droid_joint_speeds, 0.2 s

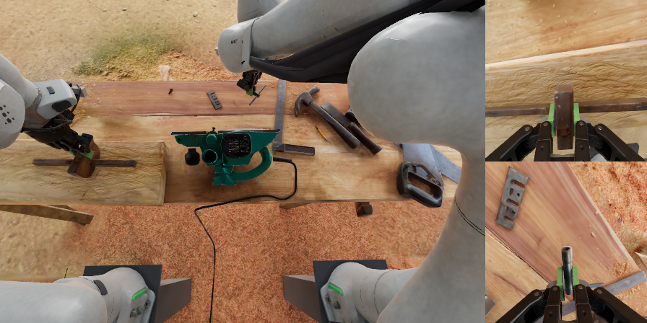R joints 22 37 1 -99 -2 136 -29, 620 -48 53, 2 0 -100, 81 -59 2, 13. L joints -4 -16 22 -160 9 144 19, 352 410 117, -1 -2 -100, -15 -99 2, 25. Camera 68 5 694, 40 -3 -91, -2 -100 2

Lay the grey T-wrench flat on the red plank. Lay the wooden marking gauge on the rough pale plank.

[0.00, 0.07, 0.00, 0.02, 0.00, 0.04, 0.01, 1.00, 0.00, 0.00, 0.00, 0.00, 0.00, -0.01, 0.00, 1.00]
